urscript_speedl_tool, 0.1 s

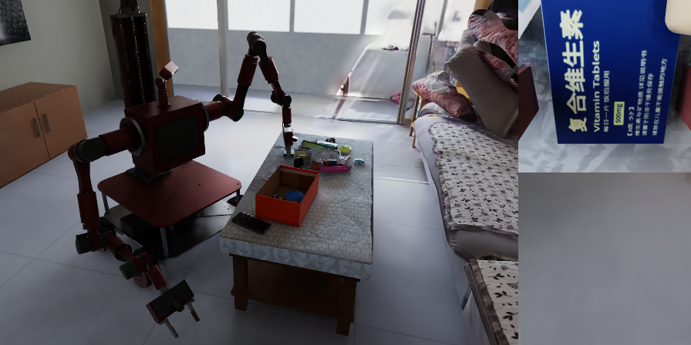R -270 1151 993, 55 67 -49, -67 1 -74, 92. L 159 854 1907, 7 100 0, 2 0 -100, 69. Base. Head 40 42. Camera 877, 0 46 89, 100 0 0

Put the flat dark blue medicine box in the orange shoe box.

speedl(in_tool([0.000, 0.000, 0.000, 0.00, 0.00, 0.00]), a=5) # right
rq_move(1) # right
speedl(in_tool([0.000, 0.001, 0.011, 0.00, 0.00, 0.00]), a=5) # left
rq_move(66) # left
set_base([0.000, 0.000, 0.00])
set_head([0.00, 0.00])
